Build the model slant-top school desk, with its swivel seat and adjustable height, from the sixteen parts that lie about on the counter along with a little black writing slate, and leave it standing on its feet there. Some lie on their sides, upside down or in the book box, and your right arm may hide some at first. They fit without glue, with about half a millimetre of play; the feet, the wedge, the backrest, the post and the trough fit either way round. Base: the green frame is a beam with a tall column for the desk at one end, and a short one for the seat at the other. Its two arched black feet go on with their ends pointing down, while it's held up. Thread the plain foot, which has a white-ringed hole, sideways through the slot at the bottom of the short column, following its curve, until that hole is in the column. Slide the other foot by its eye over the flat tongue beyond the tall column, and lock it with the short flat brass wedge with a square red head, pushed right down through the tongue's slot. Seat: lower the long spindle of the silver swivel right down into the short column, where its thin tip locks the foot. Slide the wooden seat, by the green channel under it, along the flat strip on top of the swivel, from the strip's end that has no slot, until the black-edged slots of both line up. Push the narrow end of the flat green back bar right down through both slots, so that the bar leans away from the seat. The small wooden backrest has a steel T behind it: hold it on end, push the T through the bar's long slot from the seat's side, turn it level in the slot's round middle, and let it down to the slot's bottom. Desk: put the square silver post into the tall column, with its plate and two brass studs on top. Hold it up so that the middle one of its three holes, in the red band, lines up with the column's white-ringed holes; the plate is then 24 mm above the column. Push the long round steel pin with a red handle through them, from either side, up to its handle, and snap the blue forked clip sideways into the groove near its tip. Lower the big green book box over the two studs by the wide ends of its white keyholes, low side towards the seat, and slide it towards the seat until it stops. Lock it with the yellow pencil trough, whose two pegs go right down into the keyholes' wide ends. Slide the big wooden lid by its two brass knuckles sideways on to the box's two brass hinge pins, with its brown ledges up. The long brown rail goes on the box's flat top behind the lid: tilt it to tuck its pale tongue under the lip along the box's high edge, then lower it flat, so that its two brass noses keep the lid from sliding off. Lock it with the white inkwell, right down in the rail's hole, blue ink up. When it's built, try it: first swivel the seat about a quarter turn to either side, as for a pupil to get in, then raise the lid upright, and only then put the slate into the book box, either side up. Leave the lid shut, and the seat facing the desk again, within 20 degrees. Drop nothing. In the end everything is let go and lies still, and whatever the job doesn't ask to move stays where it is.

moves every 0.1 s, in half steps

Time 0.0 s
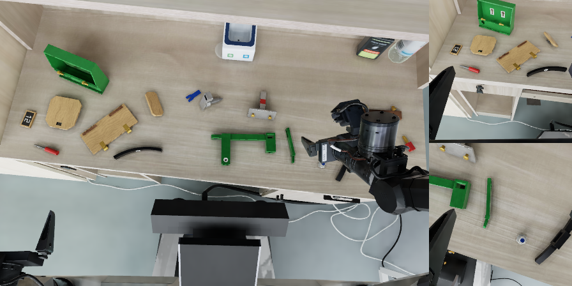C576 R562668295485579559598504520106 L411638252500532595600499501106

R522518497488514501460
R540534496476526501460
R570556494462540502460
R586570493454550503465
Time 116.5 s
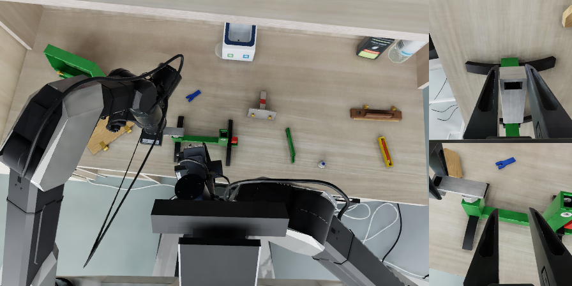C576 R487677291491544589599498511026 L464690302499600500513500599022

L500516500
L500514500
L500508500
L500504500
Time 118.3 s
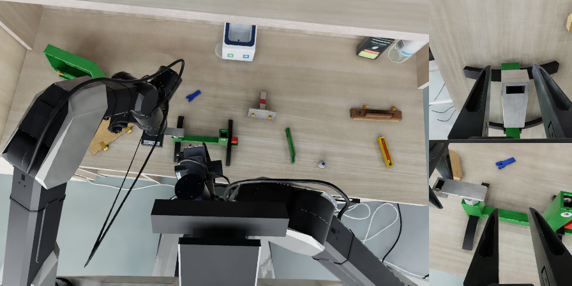C576 R487677291490544589599498512026 L463692302499600500513500599037

R538494528494504496500 L500470500
R563486545492506496500 L498456502500500502540
R579478556492508498500 L496448504502500502540
R590476561492510498500 L461470516505502514540
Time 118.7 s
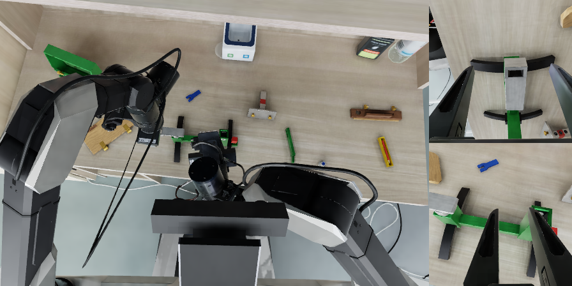C576 R498676298493549587599496510026 L461685302497600500514501599075

R592476563492510498500 L423496526508504528538
R594476565492512496500 L397520530506502538525
R596476565492512496500 L389528528504502540511
R594474565492510496500 L391532526502502538500
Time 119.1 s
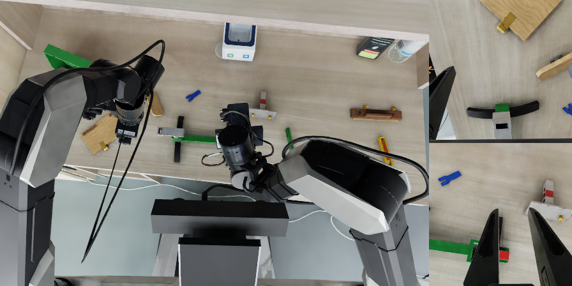C576 R514673309499556583600494505026 L443686309473596507517498598105

R594474565492510496500 L391534526504502538500
R581476556494510498500 L391532526504502538500
R569478548496510500500 L391532524504502538500
R542486530498506500500 L391532526504502538500
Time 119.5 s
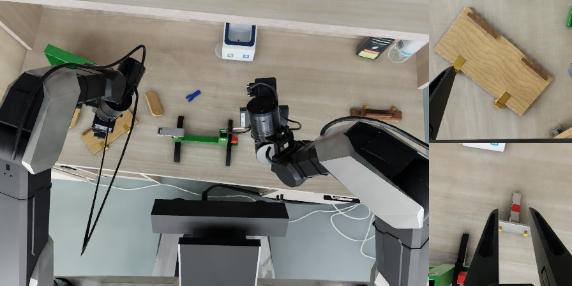C576 R527670319504560580600492501026 L421691315449585512521499598105

R525490517 L391532524504502540500
R510496505 L411528519504500532500
R508498504 L429524512501500524500
R508498504 L458514506501500514500
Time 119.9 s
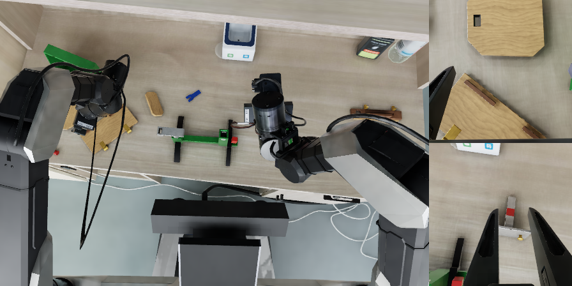C576 R529670320504560580600492500026 L406695319434573515522500598105

R508498504 L480510501500498506500
R504498502 L492506500
R504498502 L496504502
R506498502 L498504500
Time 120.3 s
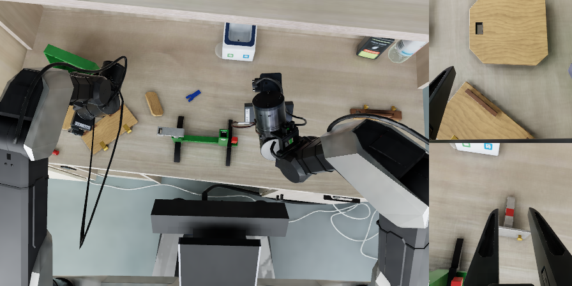C576 R529670320504560580600492500026 L404696319432572514521501598105

R506498502
R504498502
hold
hold
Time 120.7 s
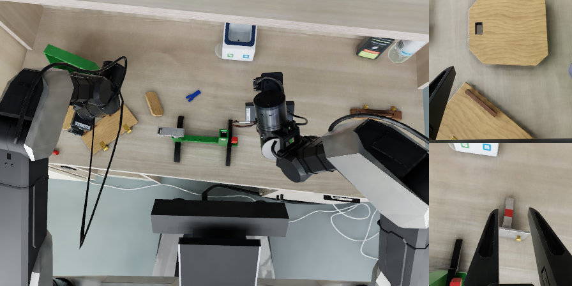C576 R530669320505560580600492500026 L404696319432571514521501598105

hold
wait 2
L492510500
L482520503
L472530502500500502500
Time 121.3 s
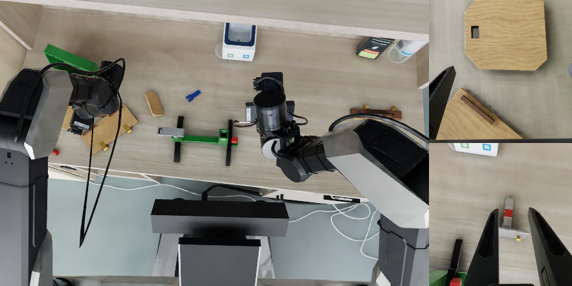C576 R530669320505560580600492500026 L401698320431571516522500598105

L466534500
L472530500
L476524499
L486516501
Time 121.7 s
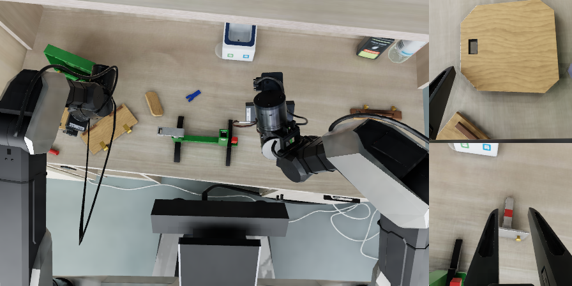C576 R530669320505560580600492500026 L396703321430570516522500598105

L492512498
L496506498
L498506498
L500504500498500498460
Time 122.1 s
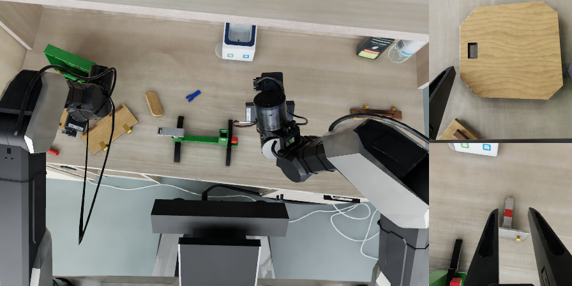C576 R530669320505560580600492500026 L395705321431570515522500598099

L500502498498502498460
L500500498498502500460
L502500500500500500460
L502500500500500498460
